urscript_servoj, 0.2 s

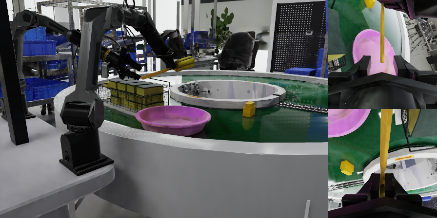R joints 26 113 -102 -23 54 48, 482 -127 211, 63 -6 -78, 18 98 7, 7. L joints -38 104 -67 83 -21 52, 354 -69 187, 46 -78 -42, -33 -59 74, 40. Camera -315 -960 327, 65 72 -25, 74 -67 0
servoj([0.4533, 1.9668, -1.7876, -0.4078, 0.9421, 0.8440]) # right
rq_move(235) # right
servoj([-0.6645, 1.8124, -1.1748, 1.4501, -0.3612, 0.9048]) # left
rq_move(136) # left

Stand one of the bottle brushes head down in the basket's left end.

servoj([0.4577, 1.9848, -1.7902, -0.4158, 0.9437, 0.8752]) # right
rq_move(255) # right
rq_move(137) # left
